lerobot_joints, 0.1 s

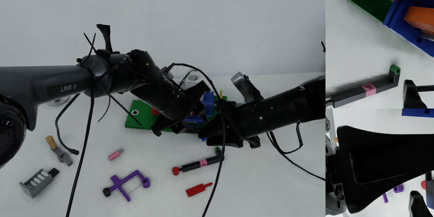R joints 15 110 -56 78 48 -40, 338 -51 99, 14 78 -61, -7 -60 -80, 22. L joints -31 119 -84 -37 37 -30, 379 -33 94, 19 -52 -83, 34 -76 55, 29. Camera -12 20 547, 69 4 -72, 0 -100 -5
{"right_j1.pos": 14.6, "right_j2.pos": 109.5, "right_j3.pos": -55.9, "right_j4.pos": 77.5, "right_j5.pos": 47.7, "right_j6.pos": -39.5, "right_grip.pos": 22, "left_j1.pos": -30.9, "left_j2.pos": 118.6, "left_j3.pos": -84.3, "left_j4.pos": -37.1, "left_j5.pos": 37.3, "left_j6.pos": -29.7, "left_grip.pos": 29}

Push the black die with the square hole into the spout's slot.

{"right_j1.pos": 14.7, "right_j2.pos": 109.5, "right_j3.pos": -55.9, "right_j4.pos": 77.7, "right_j5.pos": 47.7, "right_j6.pos": -39.7, "right_grip.pos": 0, "left_j1.pos": -30.9, "left_j2.pos": 118.6, "left_j3.pos": -84.3, "left_j4.pos": -37.1, "left_j5.pos": 37.3, "left_j6.pos": -29.7, "left_grip.pos": 18}
